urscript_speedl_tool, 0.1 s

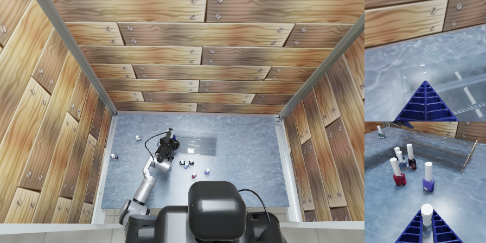R 174 1236 200, -47 41 78, 86 0 51, 15. L -76 1216 512, 26 51 82, 95 0 -31, 0. Camera 1302, -2 89 45, 100 2 0

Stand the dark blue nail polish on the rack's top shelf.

speedl(in_tool([0.081, -0.001, -0.028, 0.00, 0.00, 0.00]), a=5) # right
rq_move(238) # right
speedl(in_tool([0.002, 0.004, 0.003, 0.00, 0.00, 0.00]), a=5) # left
rq_move(255) # left
